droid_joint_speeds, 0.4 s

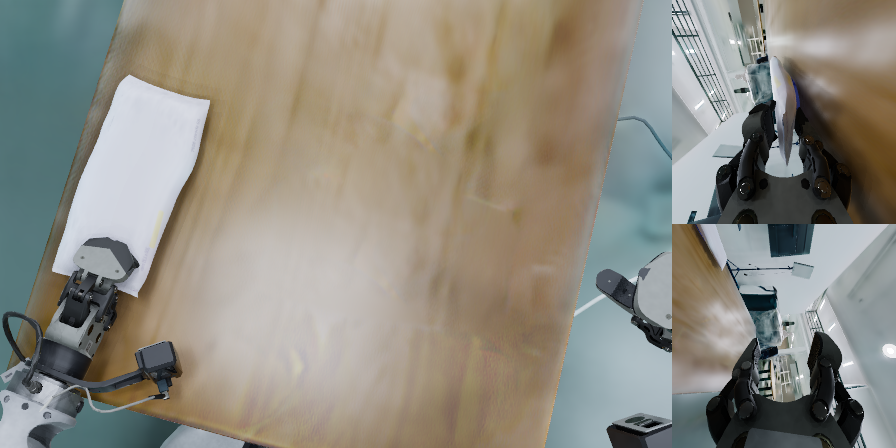R joints -100 -30 75 -99 -123 29 -53, 323 -184 249, 37 92 13, -3 -13 99, 69. L joints 118 -52 -64 -88 155 41 -15, 267 299 37, 96 -16 -21, -21 1 -98, 23. Camera 216 41 936, 15 3 -99, 20 -98 0

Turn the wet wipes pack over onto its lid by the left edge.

[0.00, 0.00, 0.00, 0.00, 0.00, 0.00, 0.00, 0.43, 0.01, 0.03, -0.01, -0.05, -0.03, -0.09, -0.01, 0.70]
